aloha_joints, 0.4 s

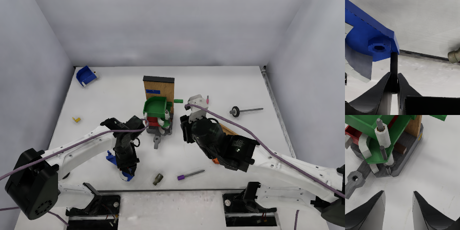R joints 61 64 52 -17 32 18, 236 -52 232, 83 39 -40, 41 -91 -2, 26. L joints -39 81 51 -66 6 -55, 110 157 75, -12 -3 -99, 28 -96 -1, 7. Camera -109 9 852, 53 -2 -85, -2 -100 1
[-0.689, 1.406, 0.892, -1.143, 0.102, -0.961, 0.07, 1.061, 1.113, 0.913, -0.295, 0.564, 0.308, 0.28]

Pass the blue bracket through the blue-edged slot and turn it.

[-0.687, 1.393, 0.965, -1.266, 0.117, -0.957, 0.00, 1.061, 1.113, 0.913, -0.295, 0.564, 0.308, 0.29]
